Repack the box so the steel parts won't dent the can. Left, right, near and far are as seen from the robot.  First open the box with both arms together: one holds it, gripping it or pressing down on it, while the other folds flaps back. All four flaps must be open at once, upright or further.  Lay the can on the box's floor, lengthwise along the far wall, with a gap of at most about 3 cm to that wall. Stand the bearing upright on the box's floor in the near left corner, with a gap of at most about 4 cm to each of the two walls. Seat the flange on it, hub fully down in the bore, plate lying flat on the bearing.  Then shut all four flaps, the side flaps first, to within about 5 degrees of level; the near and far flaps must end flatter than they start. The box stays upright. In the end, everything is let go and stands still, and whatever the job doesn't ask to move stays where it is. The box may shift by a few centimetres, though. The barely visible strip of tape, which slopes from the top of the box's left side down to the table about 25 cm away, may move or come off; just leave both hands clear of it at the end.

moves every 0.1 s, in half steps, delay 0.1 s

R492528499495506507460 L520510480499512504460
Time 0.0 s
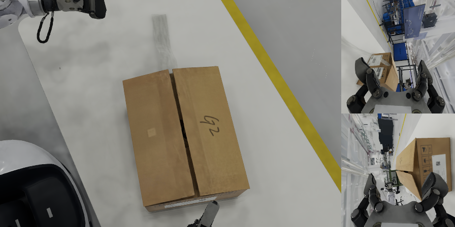C572 R518704266547527584491596474115e417660190 L463700388600499507500401485116e333680349

R482558496490514515460 L541522460497526507460
R477552500491512514460 L539516465498522506460
R482544521494508511460 L538514472499520504460
R487548540494508511460 L542518462498524506460
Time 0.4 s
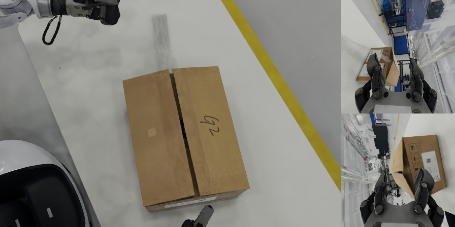C572 R515715266551537578481593469058e415661192 L470705381600504491502401487057e339681353

R487546546495508509460 L540516466498522506460
R493522530499504504460 L544516463498524506460
R498506512501500503471 L548522458497528507473
R502500501500500500489 L540514468498522506491
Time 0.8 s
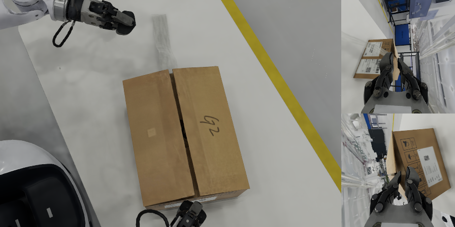C572 R513720272552540575476591468006e414663195 L478709373597508476505401488005e347682358

L542514469498522506500
L547520460497528507500
L540512468499520504500
L541510470499520504500
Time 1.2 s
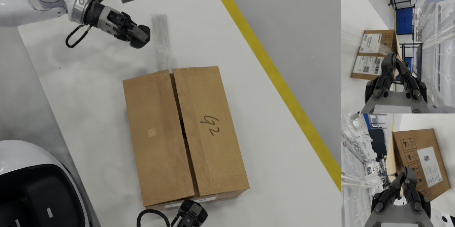C572 R514720272552540575476591468000e415663195 L487713365590512458508401489000e361681363

L540518461498524506500
L542512467498522506500
L526506482499512504500
L520502486499508502500
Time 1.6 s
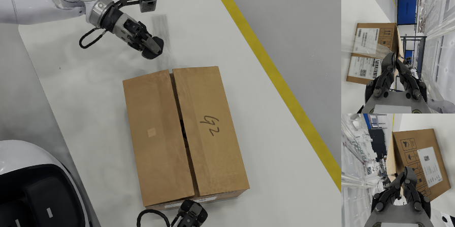C572 R514720272552540575476592468000e415663195 L493716359583514446510401490000e372679366

L518508481499512502500
L520506482499512502500
L518504487499508502500
L515504488499508502500
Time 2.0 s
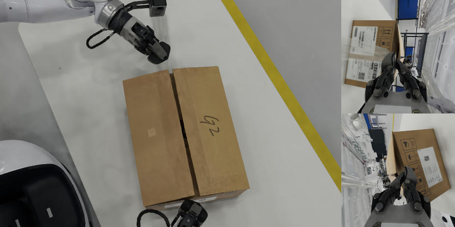C572 R514720272552540575476592468000e415663195 L496718356579515440511401490000e379677366

L513504488499508502500
L512502490
L512502490500506500500
L511504489499508502500
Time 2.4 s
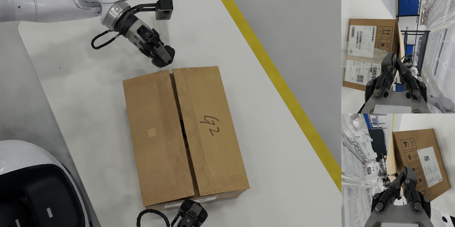C572 R514720272552540575476592468000e415663195 L498719354576516436512401490000e384675367

L508500495
L503498499
hold
hold
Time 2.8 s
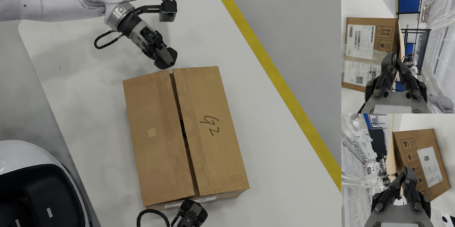C572 R514720272552540575476592468000e415664195 L499719353574516435512401490000e386675366

R502502505 L501496479
R505502510 L504494461500498500500
R501504526 L503488452
R496506539 L502482456
R495514530 L501478468
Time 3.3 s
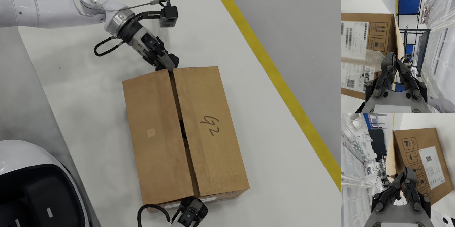C572 R513721277552541575476591467000e415664197 L500716347576516437512401490000e383677364

R500518511 L501480475
R503514499 L500482483
R499512497 L502482488
R497510497 L526474499500496500500
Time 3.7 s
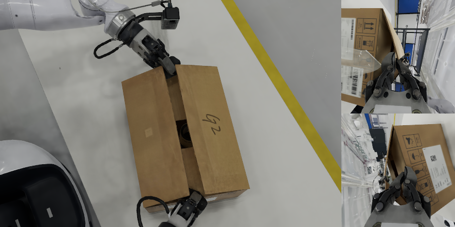C572 R514722279553539576477592468000e416665199 L501712343575516436512401490000e383677363

R497510497 L548464507500492500500
R497512497 L551460506501492498500
R497510497 L555468508501490498500
R497510497 L562476510501486498500
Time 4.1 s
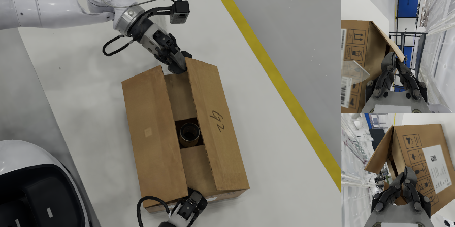C572 R514722279553539576477592468000e416665199 L510706345579516441513401490000e387676362

R497510497 L553478507501488498500
R497510497 L555486508500490500500
R497510497 L566496512500486500500
R497510497 L561494508500488500500
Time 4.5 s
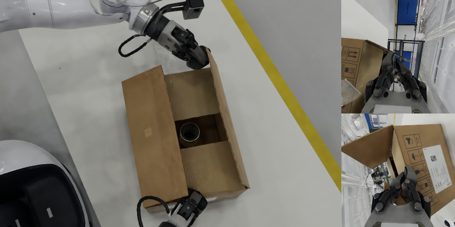C572 R514722279553539576477592468000e416665199 L523704348585516449514401491000e396671360

R497510497 L560498505500488500500
R497510497 L568502512500486500500
R497510497 L559500507500490500500
R497510497 L501502498500502500500
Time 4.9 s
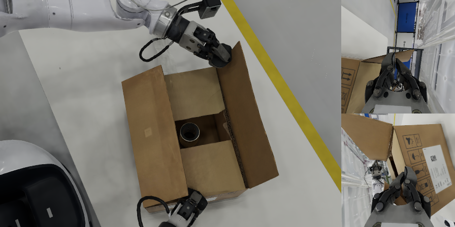C572 R514722279553539576477592468000e416665199 L535705349588516456514401492000e405665359

R497510497 L450508490500512500500
R497510497 L442522495499512502500
R497510497 L441522493499514502500
R497510497 L435514491500516500500
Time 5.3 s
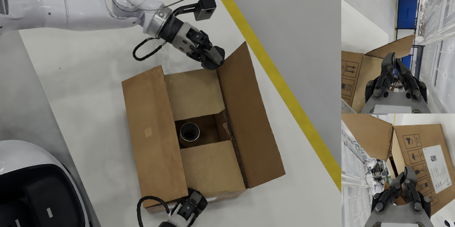C572 R514722279553539576477592468000e416665199 L525706347584516448513401491000e400668360

R497510497 L443518494500512500500
R497510497 L443524494500512500500
R497510497 L436524489500516500500
R497510497 L446524495499512502500
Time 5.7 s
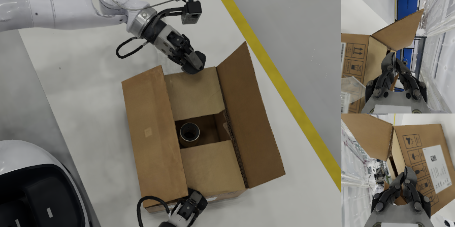C572 R514722279553539576477592468000e416665199 L512710345578516439512401490000e393673362

R497510497 L449526494499512502500
R497510497 L442532489500516500500
R497510497 L449532494500512500500
R497510497 L447506493499510502500
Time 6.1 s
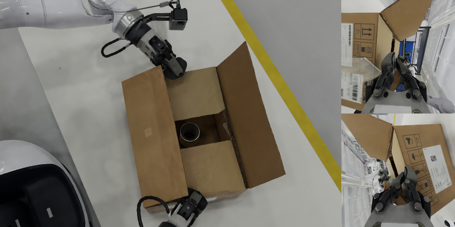C572 R514722279553539576477592468000e416665199 L502715343572516432511401489000e386676364

R495510496 L437482487499512502500
R495510496 L436474489500512500500
R497510497 L433478490500512500500
R497510497 L431478489500512500500
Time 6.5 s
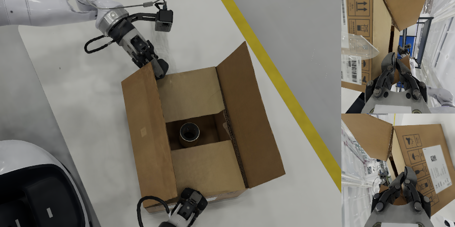C572 R514722279553539576477592468000e416665199 L490710341565516426510401488000e376678365

R495510496 L433480490500510500500
R495510496 L431488489500512500500
R497510497 L429494491500512500500
R497510497 L434496493502510501500
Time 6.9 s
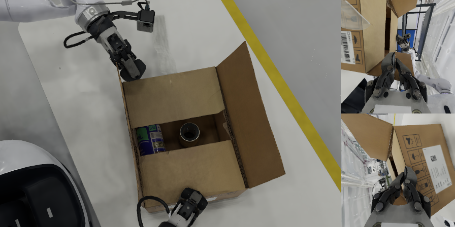C572 R514722279553539576477592468000e416665199 L476706338559515420509401487000e366680367

R495510496 L457500495501506503500
R495510496 L467506496
R497510497 L468508494e467494513
R497510497 L467510496e468494516
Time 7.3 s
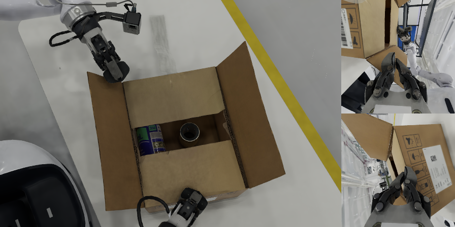C572 R514722279553539576477592468000e416665199 L468707337557516419509401487000e359680368

R495510496 L470512495
R495510496 L479508494500502500500
R497510497 L484506498
R497510497 L485504499
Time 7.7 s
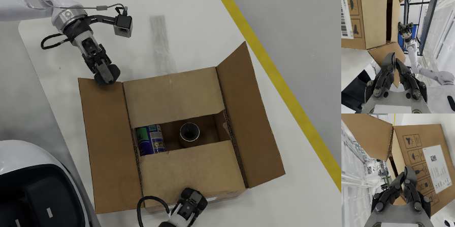C572 R514722279553539576477592468000e416665199 L464708336556516419509401486000e354679370

R495510496 L484504498
R495510496 L484504498
R497510497 L487504500
R497510497 L493502502e492494510
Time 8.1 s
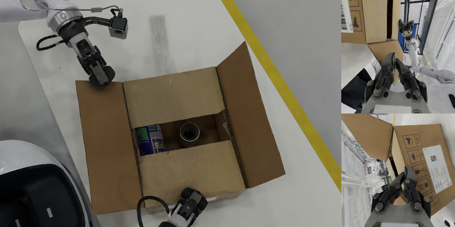C572 R514722279553539576477592468000e416665199 L461709335555516418509401486000e352679370

R495510496 Le498494512
R495510496
R497510497
R497510497
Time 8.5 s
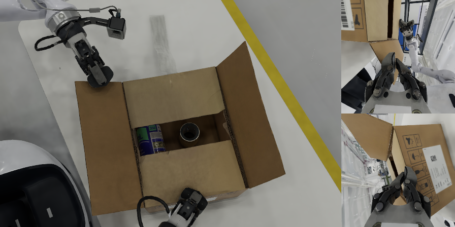C572 R514722279553539576477592468000e416665199 L460709336556516419509401486000e350678371

R495510496
R495510496
R497510497
R497510497
R494484511497498503514 L479496516493500508517
R491458524497496503512 L458494531487498517517
R493444531501494498509 L454500538489496517513
R499456538496482494512 L455508530488496521522
R498470544489472494512 L452514525484496526520
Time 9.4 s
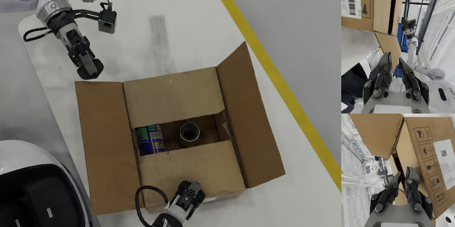C572 R511716284547542577478591464015e419665198 L452708342555515418522402496024e346676374

R505472551488466491518 L465524508482496525528
R505474551490464492512 L479532494485496524519e493494508
R505478549488464493518 L500528472490498515514e507500503
R508478548488466493512 L517524461495500509506
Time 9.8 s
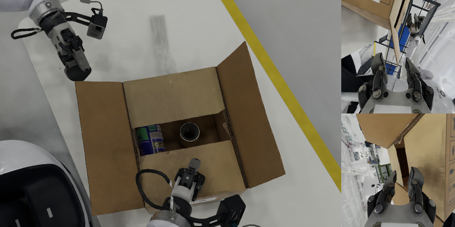C572 R511712294528548583493587452036e431663199 L448713341555516418536407507054e344675374

R506478551490468492517 L531514450
R504482553490470492511 L535512445
R500490558493478495513 L521504465500500500460
R498496563495486496508 L506500489500500500460
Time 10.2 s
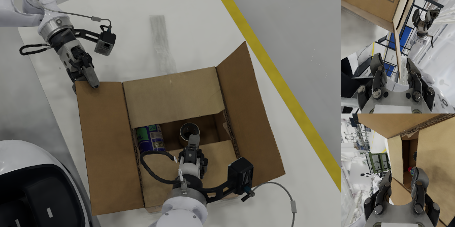C572 R511710304513553583507584445055e442661204 L454715332555515418537408508043e347677371

R491506569499492497509 L500502500500500500460
R488512572503496499506 L499502502500500500476
R492508544 L500502500500500500491
R495520537
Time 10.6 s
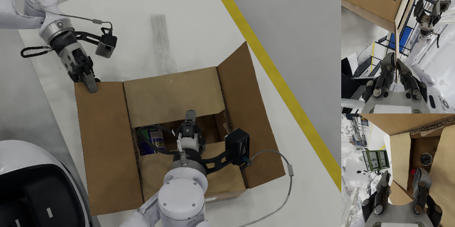C572 R509712316510554584509583445063e446663212 L454716332555516418538408508002e348678371

R498540540
R490544543
R489532552
R492524563
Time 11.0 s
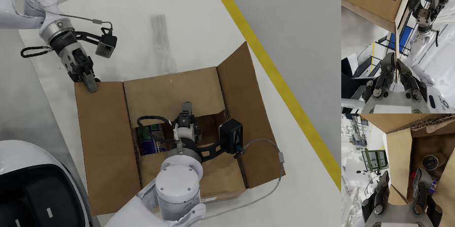C572 R508721324511554583509583445064e446664219 L454716332555516418538408508002e348678371

R491512552
R497472526
R502436511
R502420511
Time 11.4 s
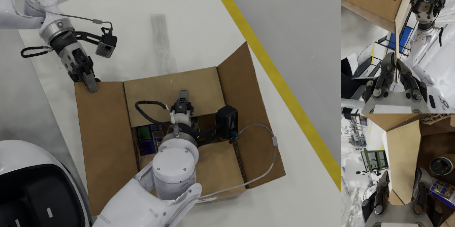C572 R506718330511555583509583444064e447665224 L454716332555515418538408508002e348678371

R499424519
R497426525
R498428529
R497434542501502496500
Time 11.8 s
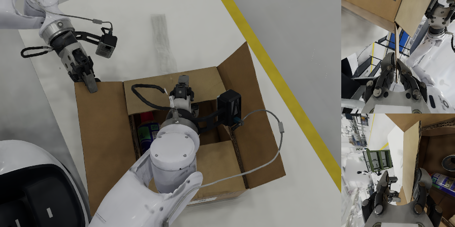C572 R506705334511555583509583445064e448664224 L454716332555515418538408508002e348678371

R496440552502506494500
R492442557505506493500
R490458560505510491500
R489466569504512489500
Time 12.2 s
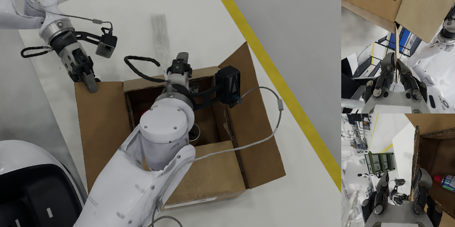C572 R505696344519553582509583444064e448664230 L454716332555515418538408508002e348678371

R485472569503512491500
R487482570504512489500
R488498572504514489500
R487504570503514491500
